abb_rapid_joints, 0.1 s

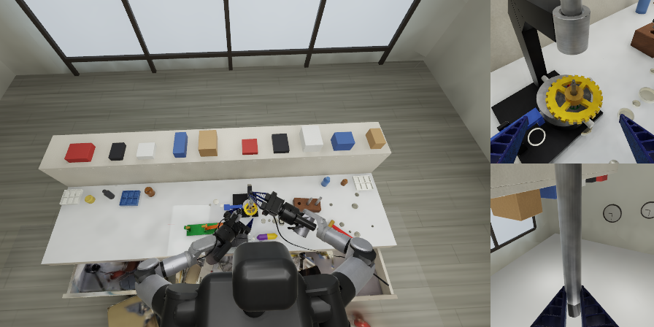R joints -39 -55 61 -92 -33 -39 112, 438 -28 290, 48 87 12, -87 49 0, 15. L joints -28 45 -62 -111 -22 31 23, 402 6 100, 70 -58 -42, -65 -76 -1, 94. Camera 31 19 1317, 49 -2 -87, -5 -100 0
T_ROB_R: MoveAbsJ [-38.8,-55.5,60.5,-91.9,-32.7,-39.1,111.7], vmax, fine, tool0;
T_ROB_R: g_MoveTo 14.7;
T_ROB_L: MoveAbsJ [-28.0,45.3,-62.4,-110.6,-21.7,30.9,23.0], vmax, fine, tool0;
T_ROB_L: g_MoveTo 94.2;

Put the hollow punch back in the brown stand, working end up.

T_ROB_R: MoveAbsJ [-38.8,-56.2,60.0,-93.0,-33.1,-38.3,111.8], vmax, fine, tool0;
T_ROB_R: g_MoveTo 0.0;
T_ROB_L: MoveAbsJ [-27.8,44.3,-62.2,-109.6,-22.3,30.9,22.9], vmax, fine, tool0;
